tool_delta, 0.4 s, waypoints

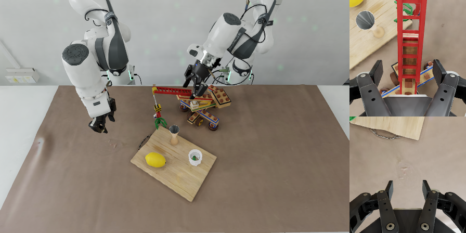R -261 678 450, 0 100 0, -34 0 -94, 56. L 64 668 621, -38 91 -14, -35 0 94, 74. Camera 897, 0 81 59, 100 -1 0

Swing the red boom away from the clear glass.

R500500500500500500501 L470492398499499501501
